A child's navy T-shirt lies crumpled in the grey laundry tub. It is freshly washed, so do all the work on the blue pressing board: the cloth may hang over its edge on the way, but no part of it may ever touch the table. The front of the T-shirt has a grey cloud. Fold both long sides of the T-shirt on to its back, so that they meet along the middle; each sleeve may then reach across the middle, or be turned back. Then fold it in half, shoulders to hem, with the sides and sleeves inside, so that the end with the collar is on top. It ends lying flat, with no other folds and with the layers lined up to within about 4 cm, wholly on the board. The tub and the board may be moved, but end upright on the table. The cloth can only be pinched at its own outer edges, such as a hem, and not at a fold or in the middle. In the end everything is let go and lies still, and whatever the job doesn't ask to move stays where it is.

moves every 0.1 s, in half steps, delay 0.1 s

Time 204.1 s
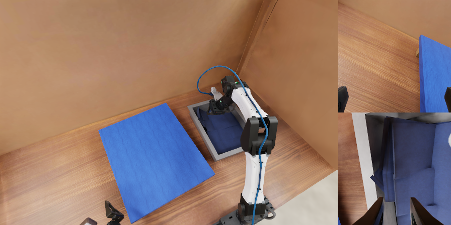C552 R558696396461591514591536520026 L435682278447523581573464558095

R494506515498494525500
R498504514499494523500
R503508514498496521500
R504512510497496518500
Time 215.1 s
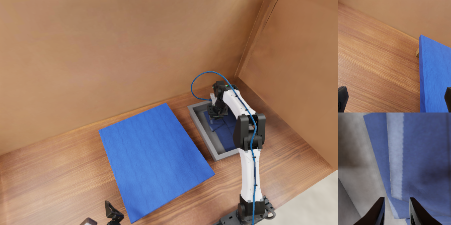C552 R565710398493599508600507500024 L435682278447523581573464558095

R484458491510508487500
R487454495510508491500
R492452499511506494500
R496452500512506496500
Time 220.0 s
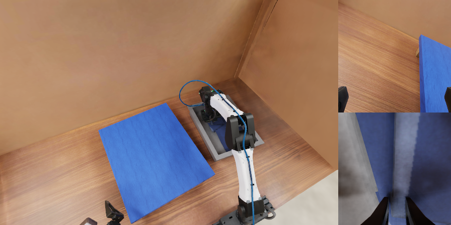C552 R564717398522597511597478504017 L435682278447523581573464558095

hold
hold
R498502499500500500483
R498500499500500500483
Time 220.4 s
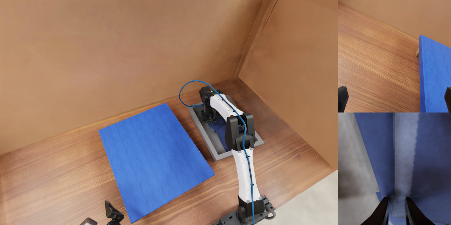C552 R565718398522597510597477504015 L435682278447523581573464558095

R499500497500500500488
R501500498500500500488
R501500498500500500488
hold
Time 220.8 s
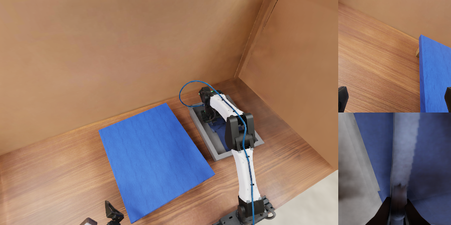C552 R565718398522597510597477504012 L435682278447523581573464558095

hold
R499496502
R498494504
R498494504
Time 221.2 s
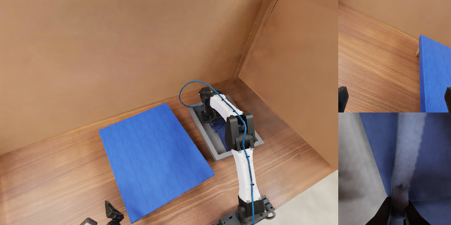C552 R565718397522597509597477504012 L435682278447523581573464558095

R500494504
R498494504
R498494504
R498494504
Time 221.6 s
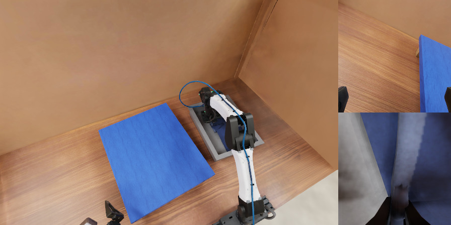C552 R565718397522597509597477504012 L435682278447523581573464558095

R500494504
R500494504
R498494504
R498496504
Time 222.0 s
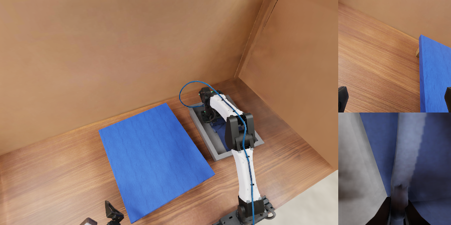C552 R565718397522597509597477504012 L435682278447523581573464558095

R498494504
R500496504
R500496504
R499496502
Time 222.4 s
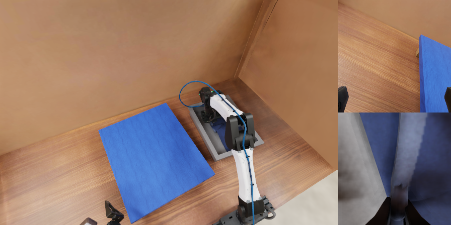C552 R565718397522597510597477504012 L435682278447523581573464558095

hold
hold
hold
hold
